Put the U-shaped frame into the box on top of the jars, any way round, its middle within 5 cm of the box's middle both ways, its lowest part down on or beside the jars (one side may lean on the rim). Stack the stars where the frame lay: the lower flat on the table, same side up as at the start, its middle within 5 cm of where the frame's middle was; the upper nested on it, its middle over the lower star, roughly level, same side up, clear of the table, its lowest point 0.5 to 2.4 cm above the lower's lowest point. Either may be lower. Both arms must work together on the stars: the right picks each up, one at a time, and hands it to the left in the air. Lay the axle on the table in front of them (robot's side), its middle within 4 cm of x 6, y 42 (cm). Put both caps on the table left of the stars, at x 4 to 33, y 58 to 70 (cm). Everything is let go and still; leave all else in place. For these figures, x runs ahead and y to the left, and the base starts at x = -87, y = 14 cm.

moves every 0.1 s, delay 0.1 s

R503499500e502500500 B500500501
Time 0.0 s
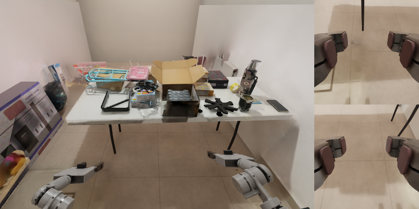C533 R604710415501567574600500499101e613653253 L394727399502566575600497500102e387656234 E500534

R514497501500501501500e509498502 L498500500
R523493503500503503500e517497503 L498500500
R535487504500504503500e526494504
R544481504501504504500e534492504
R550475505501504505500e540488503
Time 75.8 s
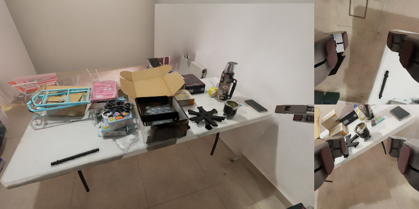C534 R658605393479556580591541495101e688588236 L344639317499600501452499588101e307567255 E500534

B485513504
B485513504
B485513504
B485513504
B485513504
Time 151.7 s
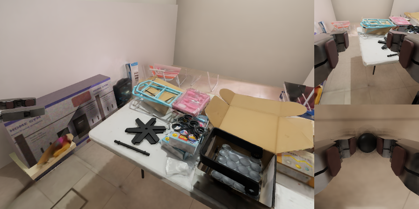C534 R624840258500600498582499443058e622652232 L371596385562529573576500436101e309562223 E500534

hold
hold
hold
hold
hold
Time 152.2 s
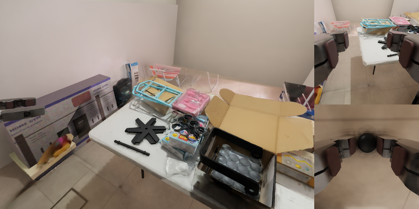C534 R624840258500600498582499443059e622652232 L371596385562529573576500436101e309562223 E500534

hold
hold
hold
hold
hold
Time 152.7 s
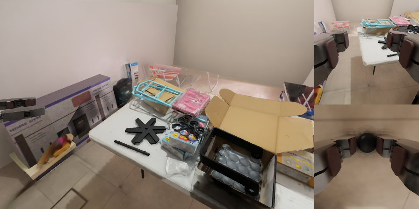C534 R624840258500600498582499443058e622652232 L371596385562529573576500436101e309562223 E500534

hold
hold
hold
hold
hold
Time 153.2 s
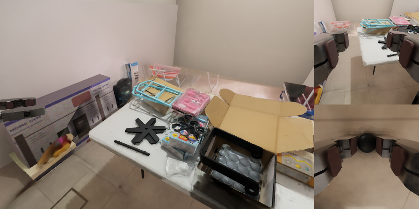C534 R624840258500600498582499443055e622652232 L371596385562529573576500436101e309562223 E500534

hold
hold
hold
hold
hold
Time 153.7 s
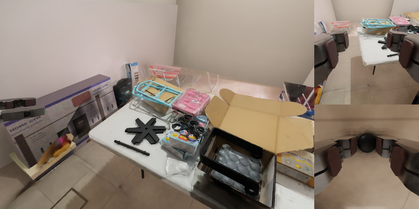C534 R624840258500600498582499443054e622652232 L371596385562529573576500436101e309562223 E500534

hold
hold
hold
hold
hold
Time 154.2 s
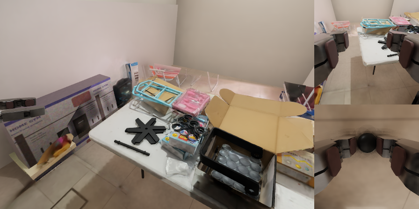C534 R624840258500600498582499443056e622652232 L371596385562529573576500436101e309562223 E500534

hold
hold
hold
hold
hold
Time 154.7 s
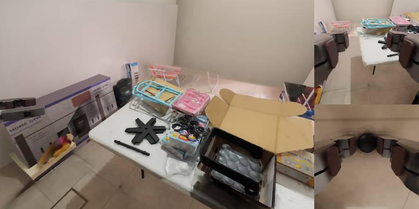C534 R624840258500600498582499443058e622652232 L371596385562529573576500436101e309562223 E500534

hold
hold
hold
hold
hold
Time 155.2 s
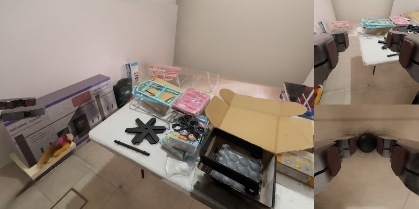C534 R624840258500600498582499443058e622652232 L371596385562529573576500436101e309562223 E500534

hold
hold
hold
hold
hold
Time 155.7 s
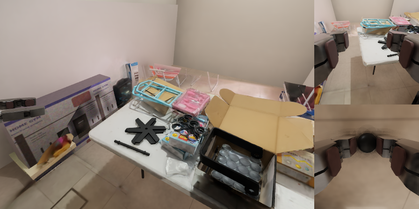C534 R624840258500600498582499443058e622652232 L371596385562529573576500436101e309562223 E500534

hold
hold
hold
hold
hold
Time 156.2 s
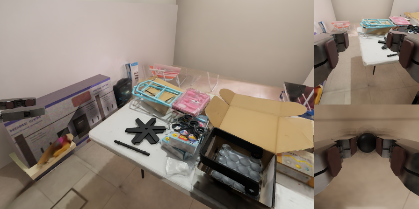C534 R624840258500600498582499443056e622652232 L371596385562529573576500436101e309562223 E500534

hold
hold
hold
hold
hold
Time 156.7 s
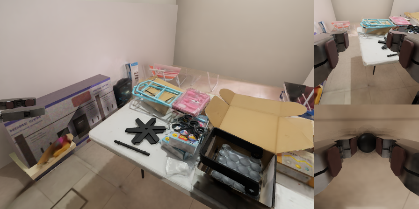C534 R624840258500600498582499443054e622652232 L371596385562529573576500436101e309562223 E500534

hold
hold
hold
hold
hold
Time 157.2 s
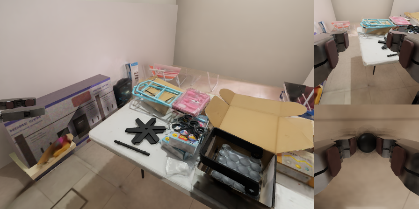C534 R624840258500600498582499443056e622652232 L371596385562529573576500436101e309562223 E500534

hold
hold
hold
hold
hold
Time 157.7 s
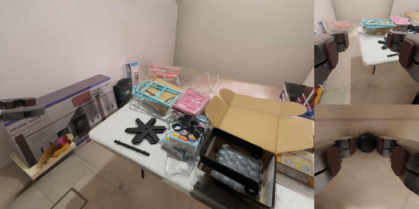C534 R624840258500600498582499443058e622652232 L371596385562529573576500436101e309562223 E500534

hold
hold
hold
hold
hold
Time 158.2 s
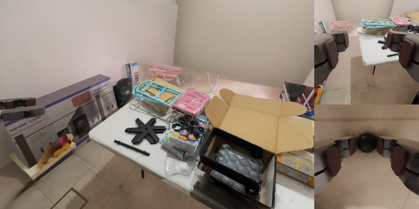C534 R624840258500600498582499443059e622652232 L371596385562529573576500436101e309562223 E500534

hold
hold
hold
hold
R500500500500500500484
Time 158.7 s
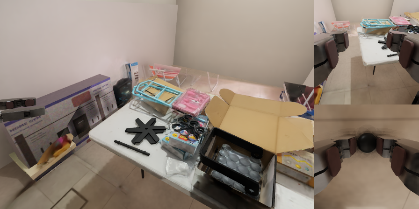C534 R624840258500600498582499443058e622652232 L371596385562529573576500436101e309562223 E500534

R500501500500500500482
R500501500500500500510
hold
R500501500500500500505
R500501500500500500507
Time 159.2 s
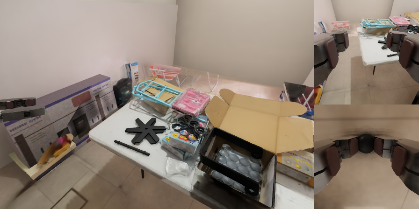C534 R625840257500600498582498443038e622652232 L371596385562529573576500436101e309562223 E500534

hold
hold
hold
hold
R500500500500500500493
R500500500500500500493
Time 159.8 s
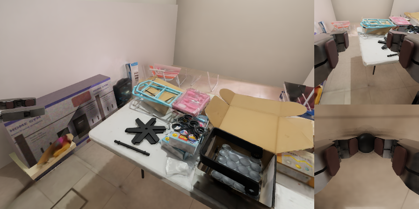C534 R624841257500600498582498443034e621652233 L371596385562529573576500436101e309562223 E500534

R500501499500500500508
hold
hold
R500500501500500500508
hold
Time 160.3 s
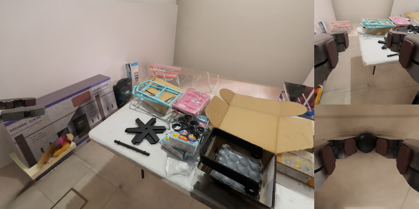C534 R624841256500600498582498443031e621652233 L371596385562529573576500436101e309562223 E500534

hold
R500500499500500500506
hold
hold
hold
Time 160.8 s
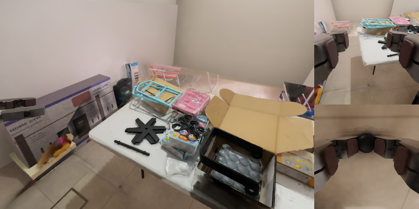C534 R624841257500600498582498443030e621652233 L371596385562529573576500436101e309562223 E500534

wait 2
R500500500500500500505
hold
R500500500500500500505
R500500500500500500505
R500499500
R500497500
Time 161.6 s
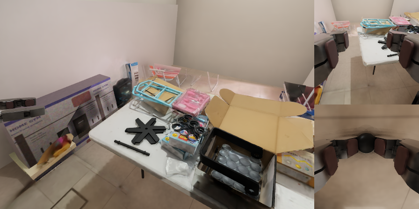C534 R624841257500600498582499443029e622652232 L371596385562529573576500436101e309562223 E500534

R500494500
R500491500
R501489499
R500487498
R500488497
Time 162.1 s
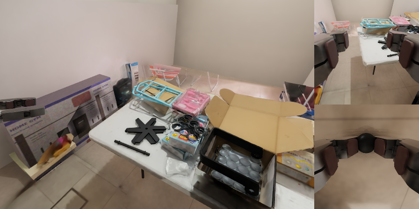C534 R623837258500600498582499443029e628650228 L371596385562529573576500436101e309562223 E500534

R500488497
R500487497
R499487497
R499486496
R499490497
